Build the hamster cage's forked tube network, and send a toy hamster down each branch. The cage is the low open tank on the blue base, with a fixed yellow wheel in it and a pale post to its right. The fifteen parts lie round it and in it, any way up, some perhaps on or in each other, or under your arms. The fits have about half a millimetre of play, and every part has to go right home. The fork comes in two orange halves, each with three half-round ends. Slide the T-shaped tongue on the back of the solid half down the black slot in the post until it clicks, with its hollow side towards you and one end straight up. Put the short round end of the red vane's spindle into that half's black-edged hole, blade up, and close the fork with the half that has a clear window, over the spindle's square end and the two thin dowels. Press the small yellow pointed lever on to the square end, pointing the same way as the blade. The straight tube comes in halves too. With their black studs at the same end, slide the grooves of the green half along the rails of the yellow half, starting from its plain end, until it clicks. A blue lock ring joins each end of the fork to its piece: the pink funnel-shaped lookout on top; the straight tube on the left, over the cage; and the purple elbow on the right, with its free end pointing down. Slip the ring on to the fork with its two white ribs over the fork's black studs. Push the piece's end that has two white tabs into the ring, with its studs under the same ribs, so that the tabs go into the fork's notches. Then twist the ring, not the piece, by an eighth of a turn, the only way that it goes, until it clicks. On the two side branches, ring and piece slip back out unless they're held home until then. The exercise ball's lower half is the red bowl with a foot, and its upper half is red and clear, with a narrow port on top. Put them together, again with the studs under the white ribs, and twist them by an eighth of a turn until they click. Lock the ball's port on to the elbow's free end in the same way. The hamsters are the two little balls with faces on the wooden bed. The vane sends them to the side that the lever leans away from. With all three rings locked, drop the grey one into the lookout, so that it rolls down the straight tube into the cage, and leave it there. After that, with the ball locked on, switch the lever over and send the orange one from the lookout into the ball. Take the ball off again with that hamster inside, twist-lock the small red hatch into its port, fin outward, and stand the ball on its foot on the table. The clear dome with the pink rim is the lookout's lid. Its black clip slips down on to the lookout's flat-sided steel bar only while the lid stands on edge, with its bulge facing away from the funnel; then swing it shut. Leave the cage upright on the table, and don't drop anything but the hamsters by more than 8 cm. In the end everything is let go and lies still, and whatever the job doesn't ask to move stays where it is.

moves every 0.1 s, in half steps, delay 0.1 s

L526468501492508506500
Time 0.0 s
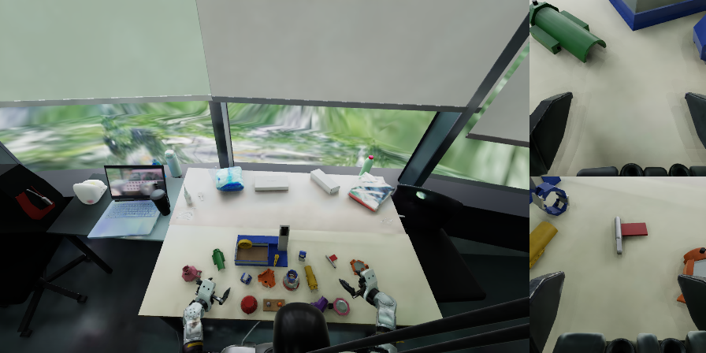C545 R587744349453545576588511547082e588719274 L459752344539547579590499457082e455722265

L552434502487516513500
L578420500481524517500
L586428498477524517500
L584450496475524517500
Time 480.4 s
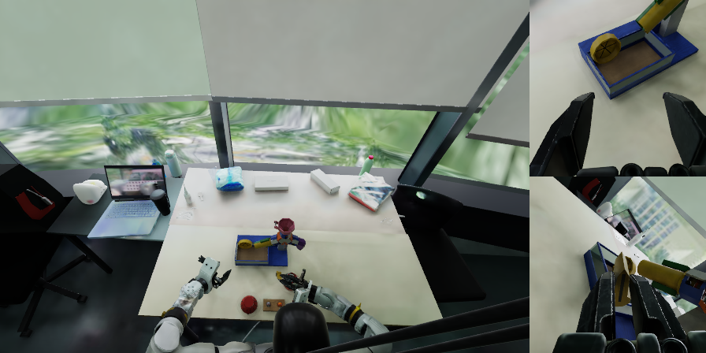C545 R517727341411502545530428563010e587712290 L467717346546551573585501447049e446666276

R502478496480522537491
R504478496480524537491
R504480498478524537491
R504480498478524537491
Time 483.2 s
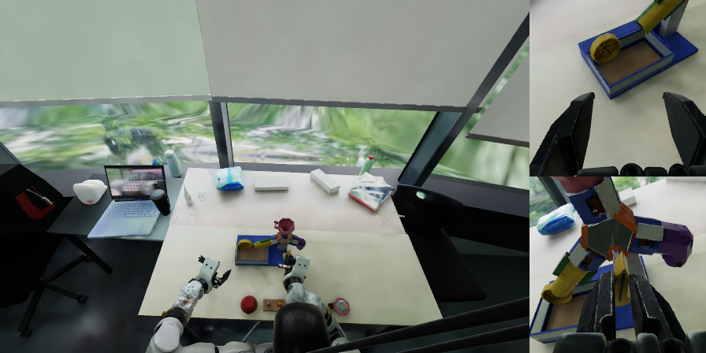C545 R525712357494529595594534495010e559726295 L467717346546551573585501447049e446666276

R496502508492502504491
R494502502494500502491
R492504496
R490502494e486504495
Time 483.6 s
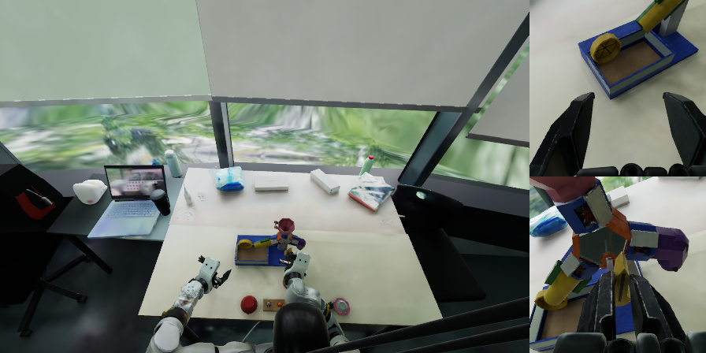C545 R526712359497533594594534491010e558725297 L467717346546551573585501447049e446666276

R490502494e488506493
R492500494
R496500496
R494500494
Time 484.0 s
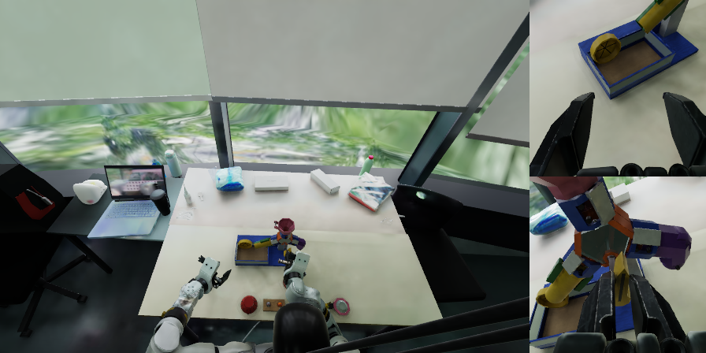C545 R525712359496534594594534492010e556725297 L467717346546551573585501447049e446666276

R494500494
R494500494
R494500494
R492500494
R492500494
R494500494
R494500494
R494500494
R494502496
R494502496
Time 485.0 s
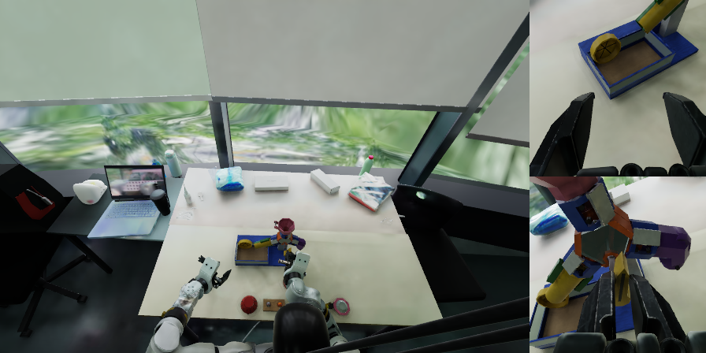C545 R525712359496533594594534492010e556725297 L467717346546551573585501447049e446666276

R494502496
R494502496
R494502496
R494500496
R494500496
R494500496
R494500496
R494500496
R496500496
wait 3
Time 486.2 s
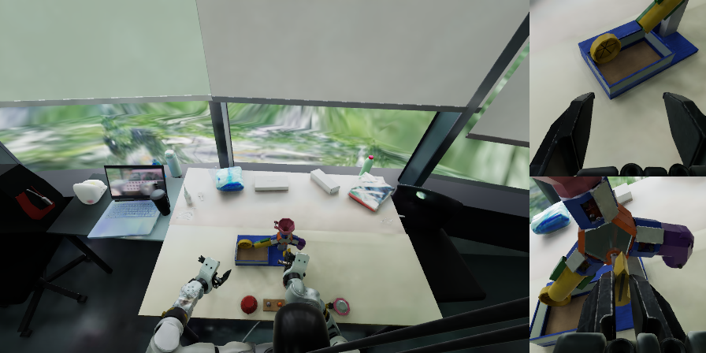C545 R524712359495533594594534493009e556725296 L467717346546551573585501447049e446666276

hold
R498502502500498502492
R498504504502494504492
R498504504502494504492
R502502504
R504500504
R504498502
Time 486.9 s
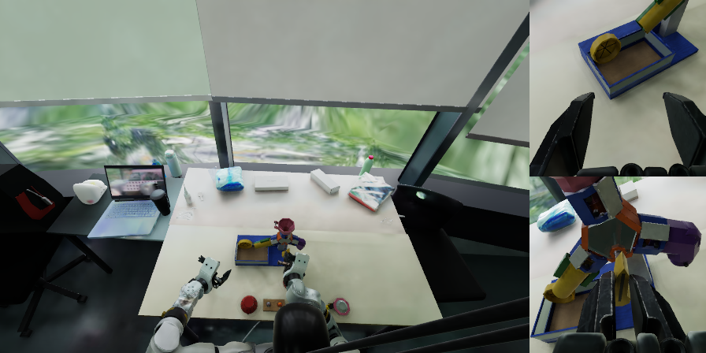C545 R523713359491533594593536496009e557726296 L467717346546551573585501447049e446666276

R504500502
R504500502
R506500502
R506500504
R506500502
R506500502
R504498502
R504498504
R504498504
R504498504
R506498504
R506498504
R504498504
R504498502
R504498504
R504498504
R506498504
R504498504
R504498504
R506498504
R506498504
R504498504
R504498502
R508498506
R510496508
R508496508
R504498506
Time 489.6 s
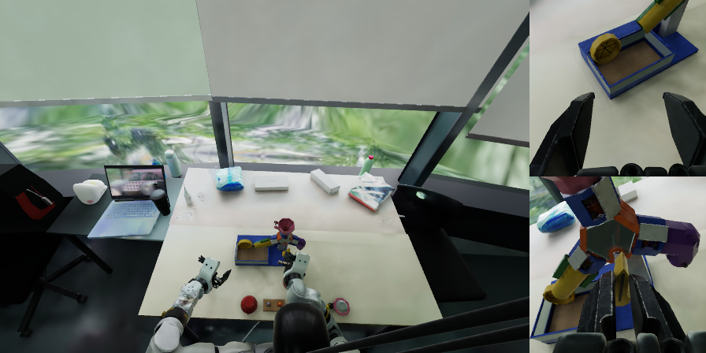C545 R524713359492532594593536496009e557726296 L467717346546551573585501447049e446666276

R502500504
hold
R502498502
hold
R502498502
R502498502
R504498502
R502498502
hold
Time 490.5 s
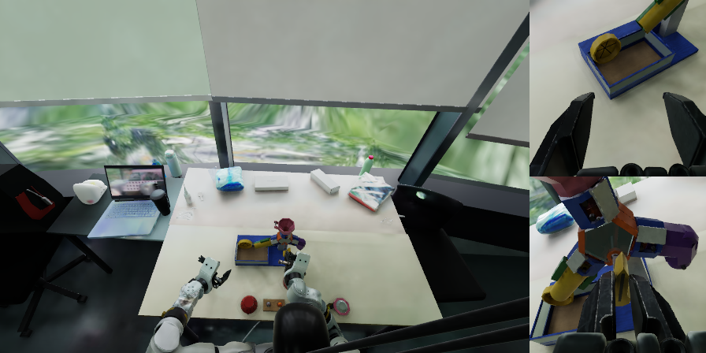C545 R524713359492532594593536495009e557726296 L467717346546551573585501447049e446666276

hold
R498500504
R496500506
R498500506
R500500504
hold
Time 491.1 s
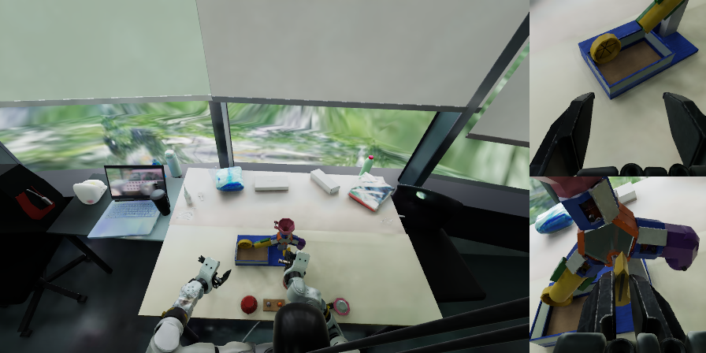C545 R524713360492533594593536495009e557725296 L467717346546551573585501447049e446666276

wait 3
R500498504
R500498506
R500500508
R500500510
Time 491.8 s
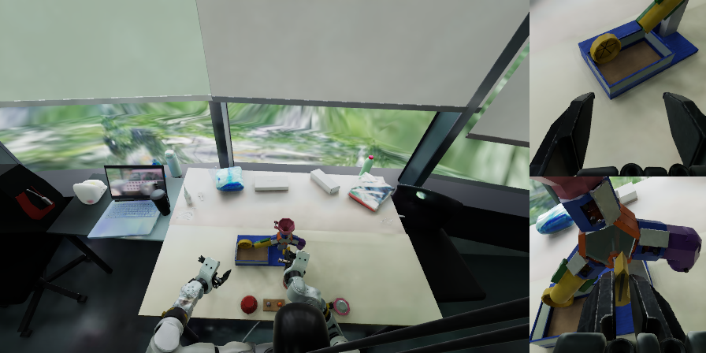C545 R524713361492532594593536496009e557725297 L467717346546551573585501447049e446666276

R501498512
R503498514
R502500510
R502500506
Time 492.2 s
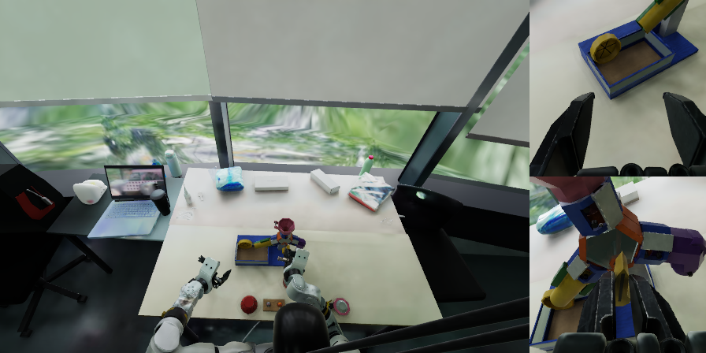C545 R524713362491533594593537496009e557724297 L467717346546551573585501447049e446666276

hold
hold
hold
hold
R502498508
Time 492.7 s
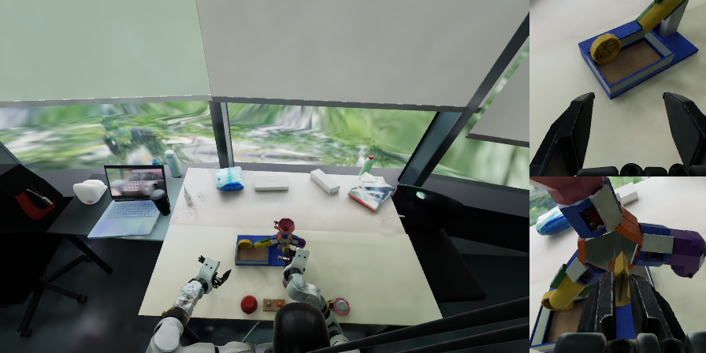C545 R524713363492533594593537496009e557724298 L467717346546551573585501447049e446666276

R501498512
R500498510
R502498510500502500492
R504498510
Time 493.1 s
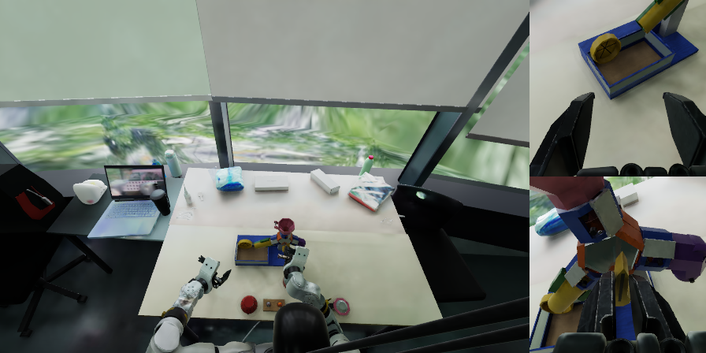C545 R524713364492533594593536496009e557724298 L467717346546551573585501447049e446666276

R504498508
R504498504
R502496502
R502496502
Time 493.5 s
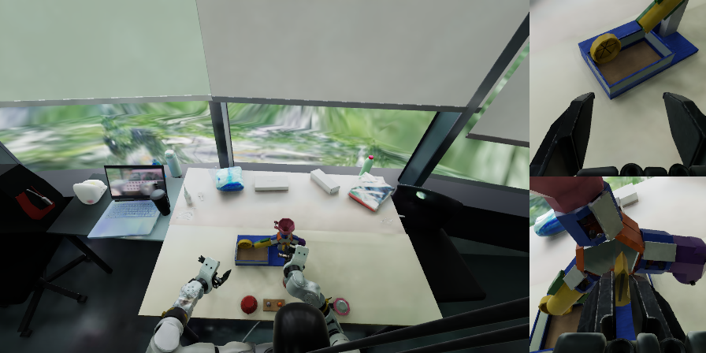C545 R524713365492533594593536495009e557723299 L467717346546551573585501447049e446666276

R502498502
R502496502
R502496502
R504498502
R504498502
R502496502
R502498502
R500500502500500500492
R502500502500500500514
R500500502500500500513
R500498500500500500509
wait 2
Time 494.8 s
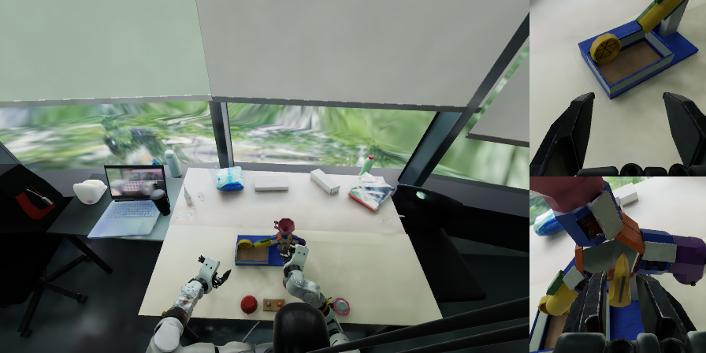C545 R524713365492533594593536495020e557723299 L467717346546551573585501447049e446666276

hold
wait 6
R503494472500498498500 L510508490494512508500
R507490442 L519516481489526519500
R502492450 L515514483491522516500
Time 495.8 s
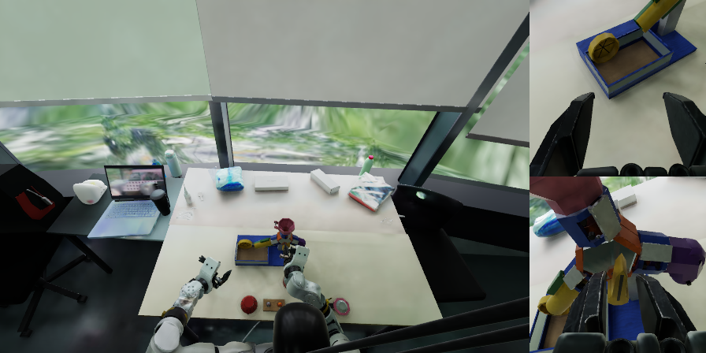C545 R525712363493533594593535495020e557724298 L468717346547553571582501444049e446666276

R506520458498488490534 L511514485493522518500
R510550457493478480534 L515518481491524518500
R508554458493476480521 L513516483491524518500
R502552456493474480505 L515518481491524518500
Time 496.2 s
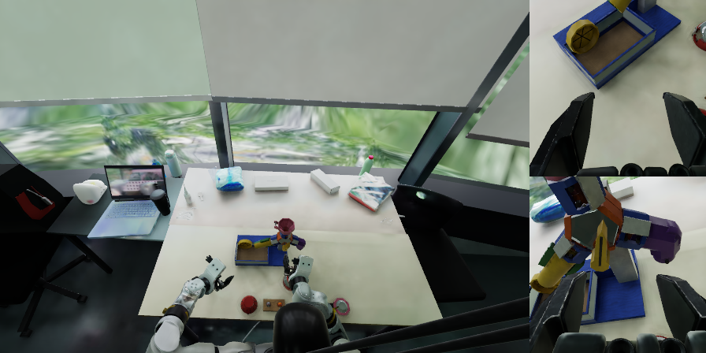C545 R528716355490535593596528500052e562726293 L471720342551561560573507432049e446666276

R506560456493474478500 L515520481491526520500
R506556460493476480500 L515518483491524518500
R506554460493476480500 L517516481491526518500
R510558457493476478500 L519518479489528521500
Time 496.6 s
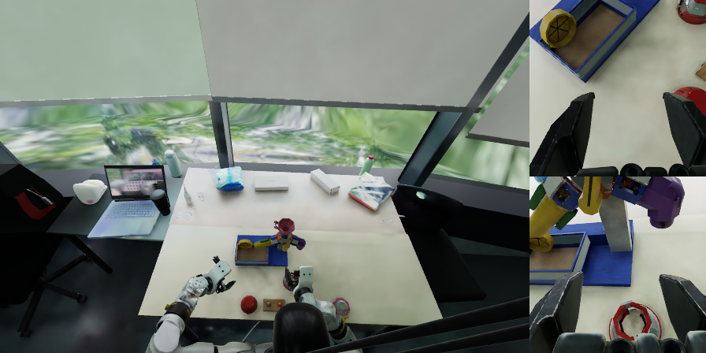C545 R530725348481540589598517514055e571727286 L473723339552570549561510422049e445668277

R512554461493480480500 L517516481491524518500
R510554459495478480500 L515516479491526518500
R512560457495476478500 L517516477491528520500
R512552463495480480500 L515514483493524518500
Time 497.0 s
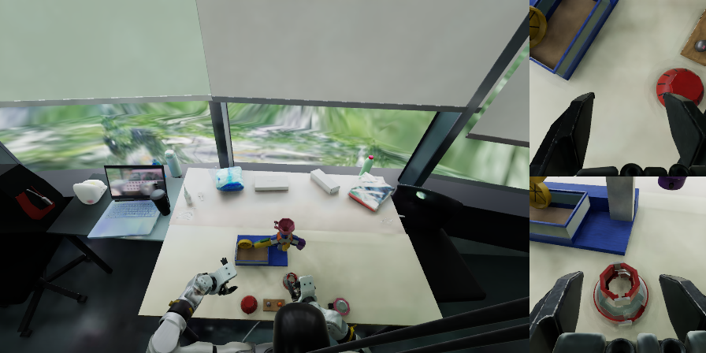C545 R532735341474547585596505527055e578726279 L476726336551578537547510413049e444671278

R505526480498488490500 L515514481493528522500
R500510492 L517516477489532525500
R502506494 L517520475489536529500
R502508494 L515522475489536531500
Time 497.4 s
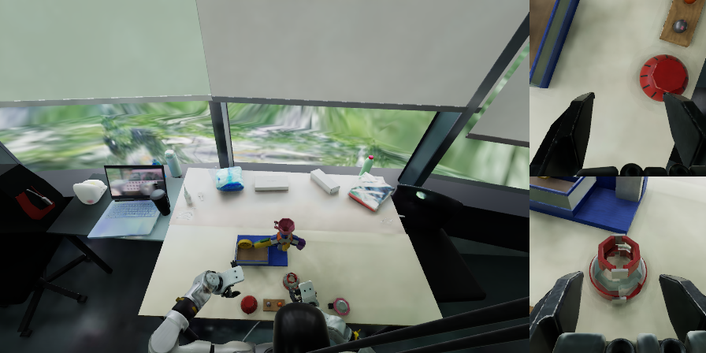C545 R533739338471549582594499534055e582724276 L480729332547585522529509405049e442677281

R504508496 L511522475489534531500
R504508496 L509522476489528527500
R504508496 L505520478491522522500
R504508496 L503514486495514516500
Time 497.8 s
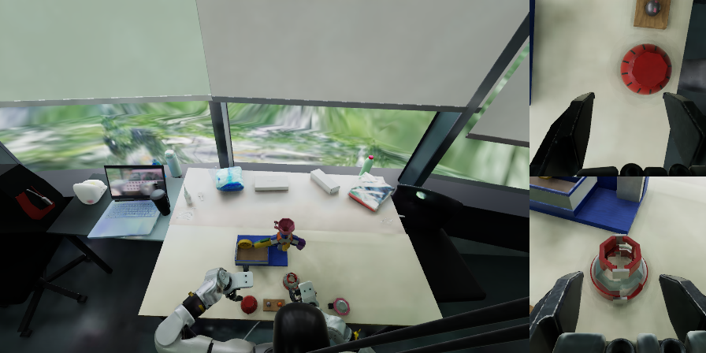C545 R533739337471549582594499534055e582724276 L483732328537593509509506401049e442684287

R504508496 L504510490497514512500
R504508496 L506510490497514512500
R504508496 L510510490497516512500
R504508496 L509510488495516512500
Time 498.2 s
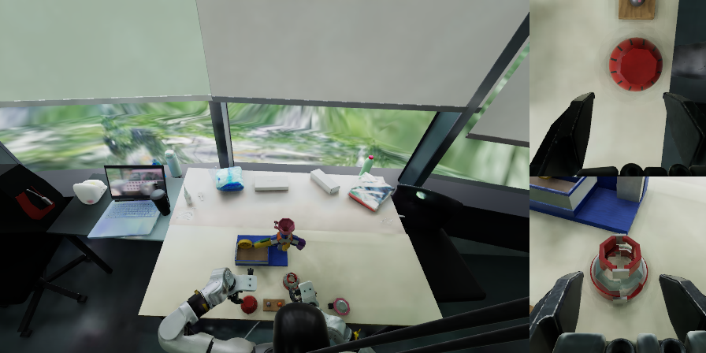C545 R533739337471549582594499534055e582724276 L484734326530595503500503400049e443686290

R504506498 L507510488495516512500
R502504498 L504506494498510508500
L502502498500506504500
hold
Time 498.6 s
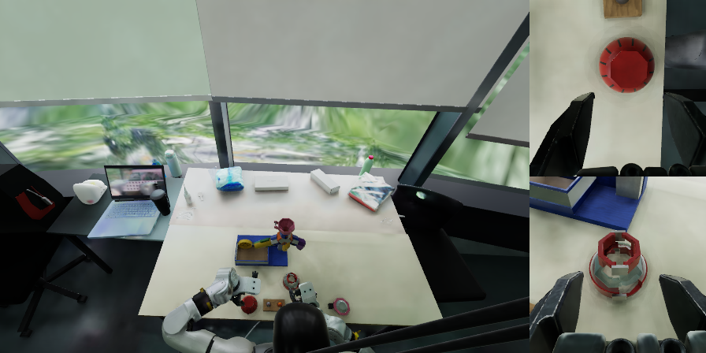C545 R533740337471550582594499533055e582724275 L484735324525597498493499400049e444687293

hold
L504498502
L504498502
hold
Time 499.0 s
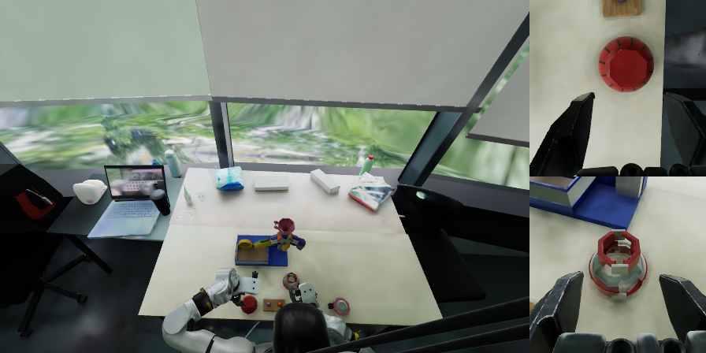C545 R533740337472550582594499533055e582724275 L484735324525597497493499400049e444687293

hold
hold
hold
hold
hold
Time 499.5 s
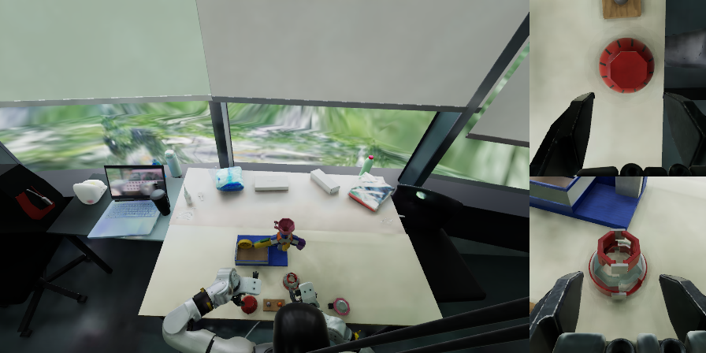C545 R533740337472550582594499533055e582725275 L485735324525597498492500400049e444687293

hold
R495508516 L506518500
R491516528498498502500 L510532500500498502500
R490518533 L510538500
R491514526 L506532498
R489510523 L504528498
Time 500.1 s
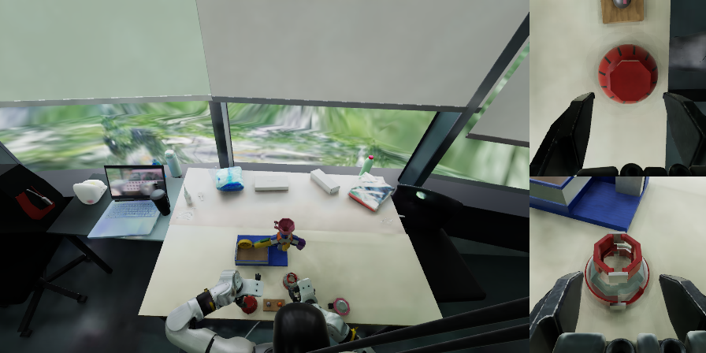C545 R532743341471551581594500534055e581725278 L487740324525597498492500400049e445690294

R491506520 L504524500
R491506518 L502522500
R493504516 L500520500
R494500510 L500512500
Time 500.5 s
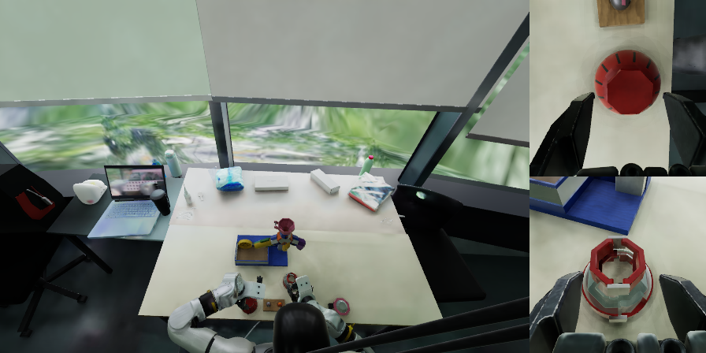C545 R531745344471551581594500534055e579725280 L488743324524597498491500400049e446692295

R492500510 L500512500
R491500514 L500514500
R493500514 L500514500
R494498510 L500510500
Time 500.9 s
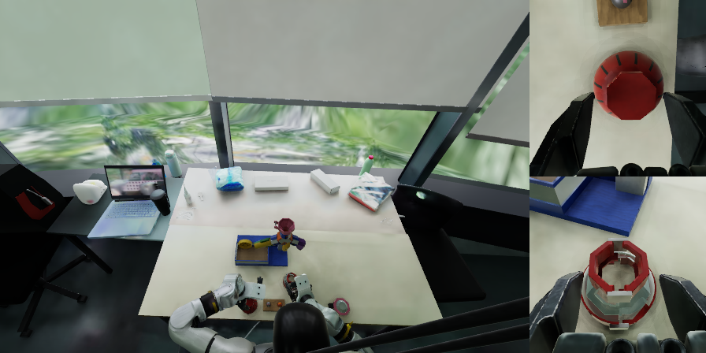C545 R531746345471551581594500534055e578726281 L488745324524597498492500400049e446693296

R494494506 L498506500
R494492504
R494492502
R496492502
R496492502
R496492502
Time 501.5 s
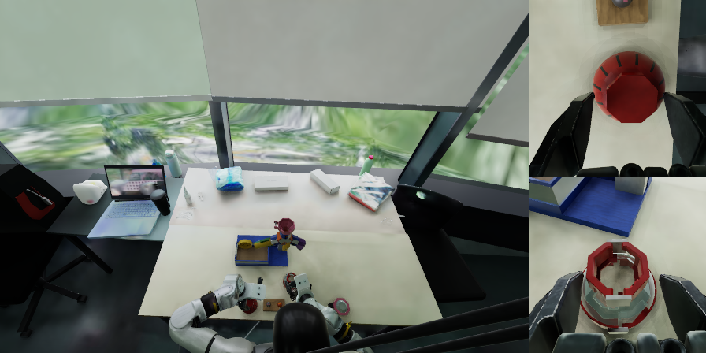C545 R531747346471551581594500534055e578726281 L488746324524597498492500400049e446694296

R496492502
R494492502
R496494504
R498496502
R498496502
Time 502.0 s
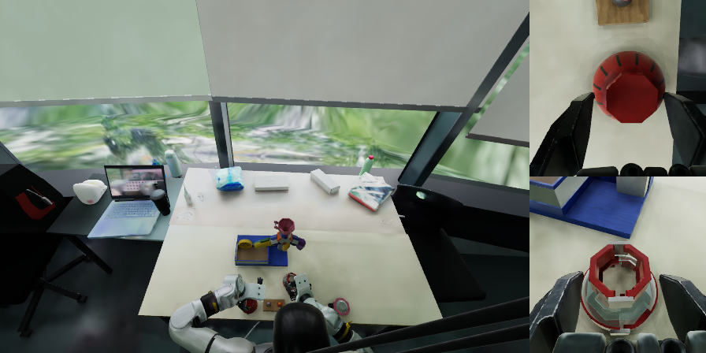C545 R530746346471551581594500534055e578726281 L488747324524597498492500400049e446694296

R498496502
R498496502
R498496502
R498496502
R498496502
R498496502
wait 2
R500498500498500500460 L500500500500498500460
R500500500498500500460 L500500500500498500460
R500500500498498500460 L500500500500498500464
R500502500498500500461 L502502498498500500465
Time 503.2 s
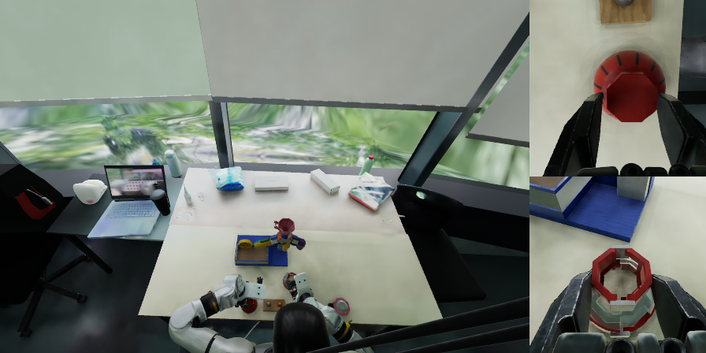C545 R530745346470551581594500535040e578726282 L488746324524597499493501400036e446694296

R500502500498500500461 L502502498498500500465
R500502500500500500461
hold
hold
hold
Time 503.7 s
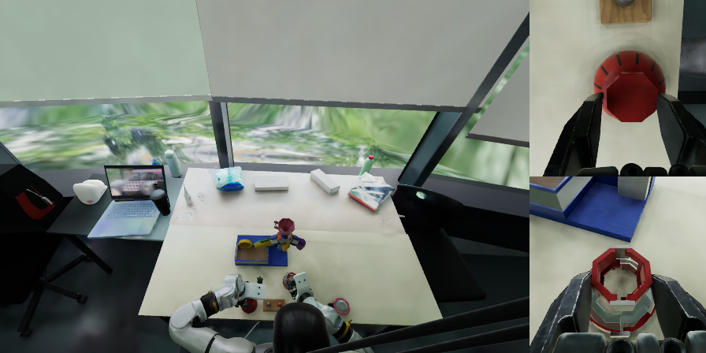C545 R530745346470551581594500535040e578726282 L488746324524597499493500400036e446694296

hold
hold
hold
hold
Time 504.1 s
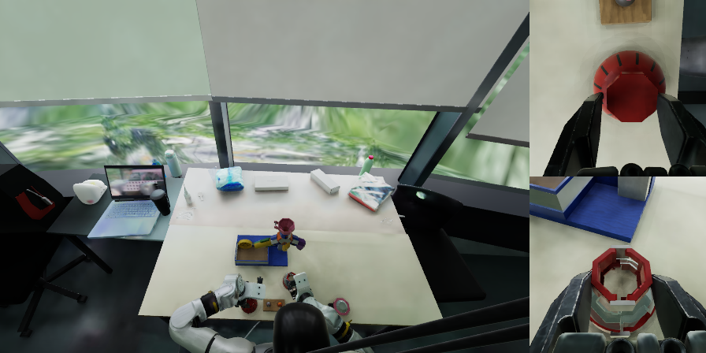C545 R530745347470551581594500535040e578726282 L488746324524597499493500400036e446693296

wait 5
R502466498 L502466496
R502432498498500502490 L502432496
R500424494499492518490 L510428500503496484490
R502438492498484532490 L520448501506492468490
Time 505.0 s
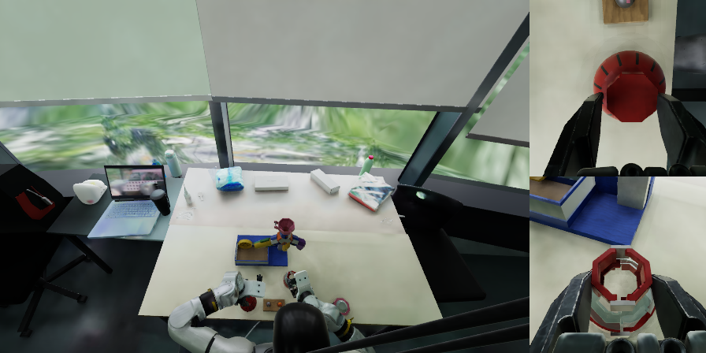C545 R530740346469551580593501536040e579724283 L488740325524597499494500400036e446691295

R504456490498482538490 L528466505508490458490
R500456494498480544490 L533466512514492455490
R498458494500480544490 L533466516514490455490
R502458496500480544490 L533466516514490453490
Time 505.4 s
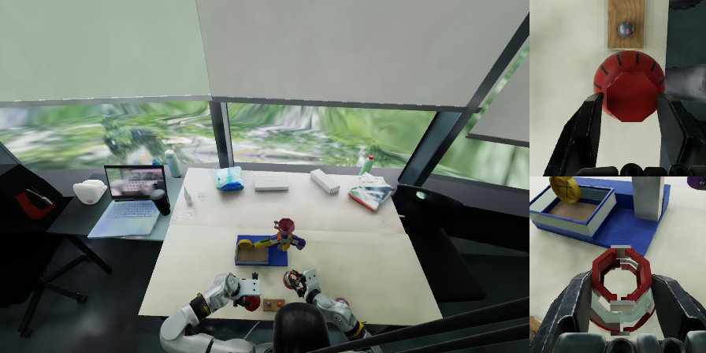C545 R531733344450545574587521545040e584722280 L491736324544590503501503400036e443689289

R504458496500482544490 L533464518516490453490
R506458496498482544490 L531464519516490453490e492512468
R508458496498482544490 L531462519516490453490e495520470
R510460496498482542490 L529460521518488455490
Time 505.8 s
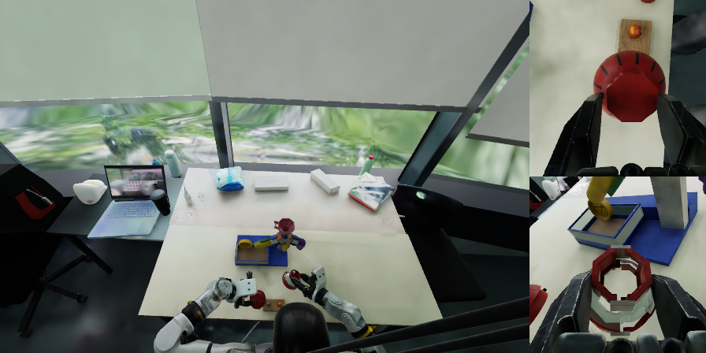C545 R531728342432532566572542555040e586720276 L495734324565575511511505401036e441690283

R510460496500482542490 L525458521518488457490
R510460496500482544490 L527460519516488455490
R512460495498482544490 L525462517516488453490
R512460495498482544490 L523464515514488455490
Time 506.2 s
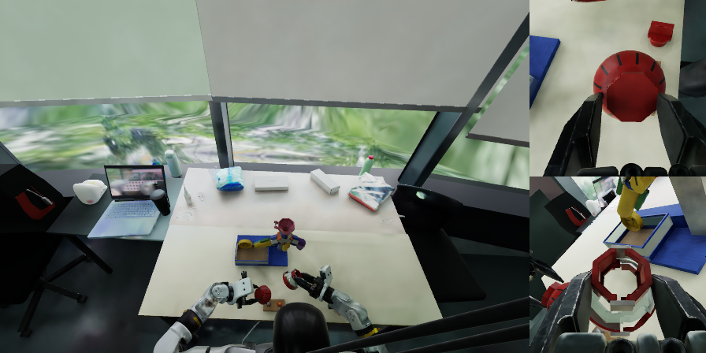C545 R532723340418515556553559561040e587720275 L499730327580556522521507403036e441695278

R512460493498482544490 L521464515514488457490
R512456495498482544490 L521464513514488457490
R510456496498482544490 L521468511512488455490
R510456494498482544490 L518470509512488457490
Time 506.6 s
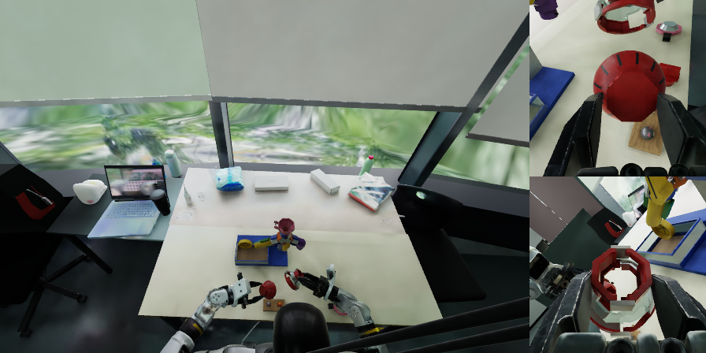C545 R533718338411496546530571564040e587720276 L503726329589532531531507405036e442703274

R512458491498480544490 L516472507512488457490
R512458491498480544490 L516474505512488459490
R512460491496480546490 L516474507512488459490
R512460491496480546490 L516474505512488459490
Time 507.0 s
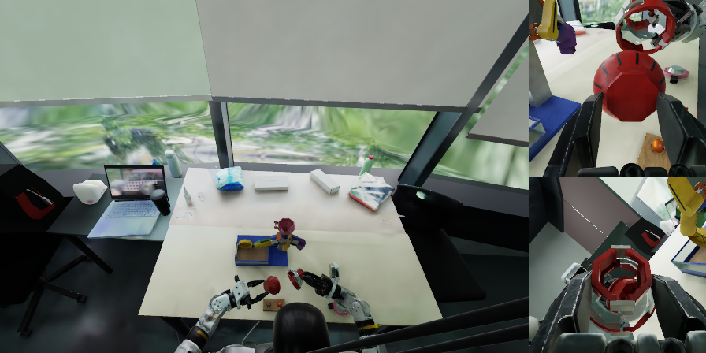C545 R535713337410474535504576565040e586721279 L507722331591506540540502408036e446712271

R512462491498482540490 L514478503510490463490
R510468494498484534490 L512480501509492470490
R508470494497486530490 L510482500509494474490
R506476498499492524490 L508484500507496480490
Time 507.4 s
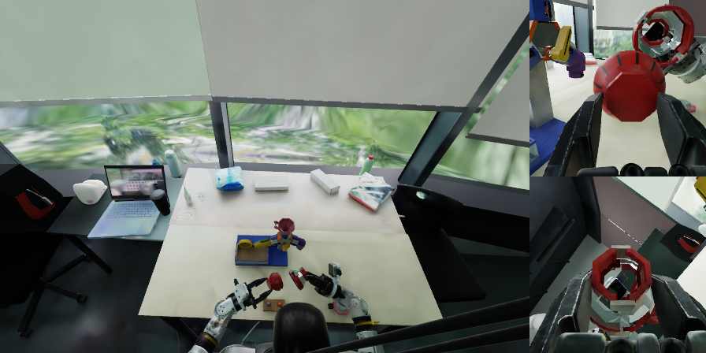C545 R536708335414457527481576562040e584721281 L509720332587485547547497412036e452720269

R506482500501496514490 L508482500507494478490
R504484502502498508490 L510480500509494474490
R504486502 L512478499509494474490
R504486502 L508486496507498484490
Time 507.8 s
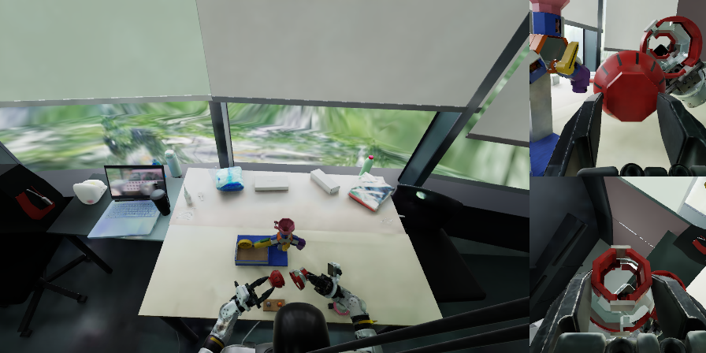C545 R537707335416452525475575561040e583722282 L511718333582472550551493414036e457724269

R504488502 L506490494506500492490e512508495
R504488502 L504490494
R504488502 L502490494
R502488502 L502490494
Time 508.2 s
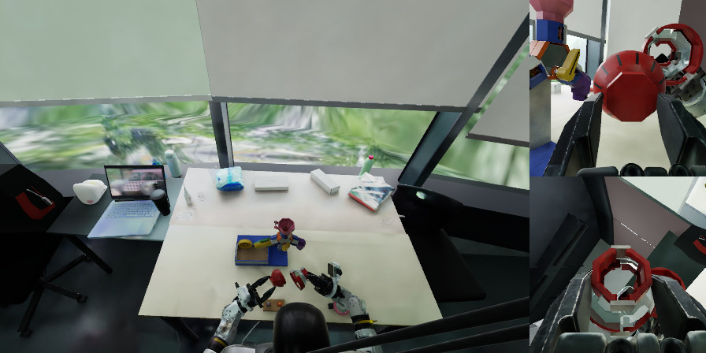C545 R537707335416451525475575561040e583722282 L511717334580467551551492415036e459726268

R502488502 L502490494
R502490502 L502490494
R502490500 L502490494
R502490500 L502492494
R502490502 L502492494
R502492502 L502492494
R502492502 L502490494
R502492502 L502490494
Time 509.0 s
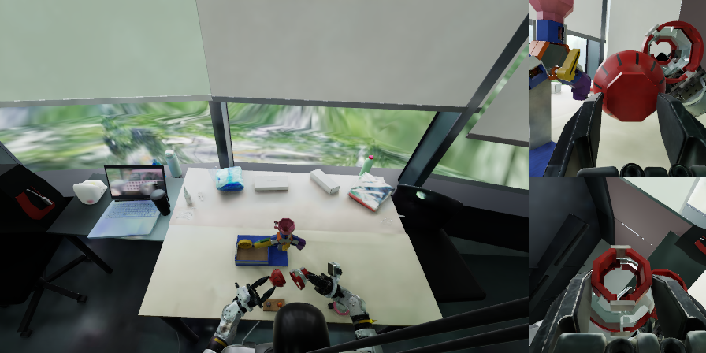C545 R537707335416451524474574562040e583722282 L511717333580467551551492415036e459726268

R504492502 L502492496
R504492502 L502494498
R502492502 L502494498
R502492502 L502494498
R502492500 L500494498
R502492500 L500494498
R502492502 L502496498
R502492502 L502496498
R502492502 L502496498
R502492500 L502496498
R502492500 L502496498
R502492502 L500496498
R502492500
